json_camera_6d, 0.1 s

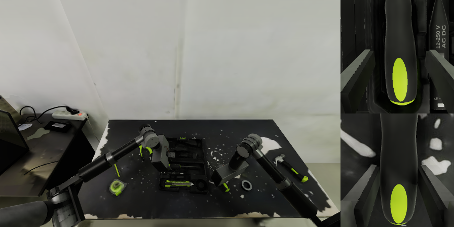R 262 341 735, -1 71 70, 91 -29 31, 28. L -2 268 781, 34 69 64, -4 69 -72, 39. Base. Camera 774, 1 -73 -69
{"right": {"position": [0.262, 0.341, 0.735], "rotation": [-0.422, -0.639, 0.643, 0.907, -0.290, 0.307], "gripper": 0.028}, "left": {"position": [-0.002, 0.268, 0.781], "rotation": [0.941, -0.215, -0.263, -0.043, 0.691, -0.722], "gripper": 0.039}, "base": [0.000, 0.000, 0.000]}

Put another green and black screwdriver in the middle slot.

{"right": {"position": [0.262, 0.341, 0.734], "rotation": [-0.422, -0.638, 0.644, 0.907, -0.289, 0.307], "gripper": 0.014}, "left": {"position": [-0.003, 0.264, 0.774], "rotation": [0.941, -0.212, -0.263, -0.047, 0.690, -0.722], "gripper": 0.038}, "base": [0.000, 0.000, 0.000]}
